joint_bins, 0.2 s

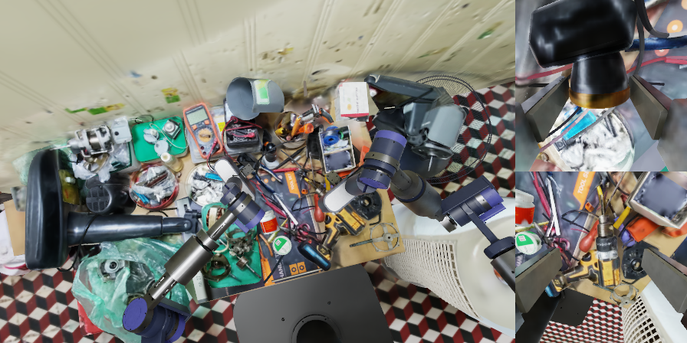R joints 150 -79 -115 -81 39 130 28, 466 -163 219, 0 0 -100, 34 -94 0, 73. L joints 32 87 -27 -57 -39 75 8, 633 83 67, 30 -12 -95, -91 -34 -24, 53. Camera 461 77 1141, 14 -5 -99, -31 -95 0

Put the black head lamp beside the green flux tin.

128 128 128 128 128 128 128 206 128 123 125 97 130 151 115 132
